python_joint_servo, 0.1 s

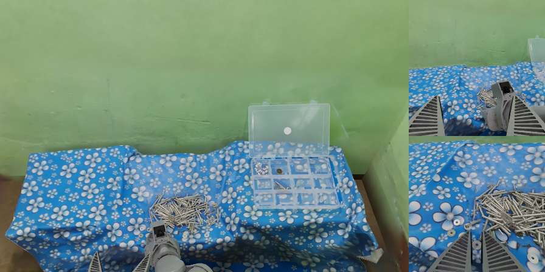R joints -40 9 -53 -78 34 -33 -44, 502 220 24, 68 27 -69, 31 -95 -7, 17. L joints 129 -3 -9 -162 -5 17 -6, 329 259 260, 92 0 -40, -1 -100 -2, 119. Camera -11 41 1098, 66 1 -75, 0 -100 -2
right.servo_j([-0.693, 0.151, -0.919, -1.370, 0.598, -0.584, -0.761])
right.gripper.move(0.017)
left.servo_j([2.247, -0.048, -0.150, -2.834, -0.081, 0.298, -0.103])
left.gripper.move(0.119)

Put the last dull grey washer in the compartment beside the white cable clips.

right.servo_j([-0.691, 0.154, -0.920, -1.364, 0.600, -0.585, -0.765])
right.gripper.move(0.022)
